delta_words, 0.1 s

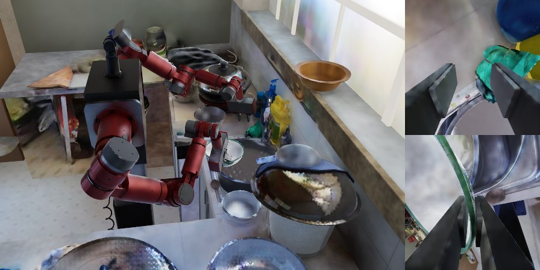R 80 996 1243, 13 89 43, -26 45 -85, 7. L 231 1046 1694, 23 94 25, 91 -12 -39, 40. Camera 1134, 0 56 83, 100 0 0

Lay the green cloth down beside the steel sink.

R right 0 tipaway 0 close 7 L left 1 down 1 away 1 tipaway 0 open 1
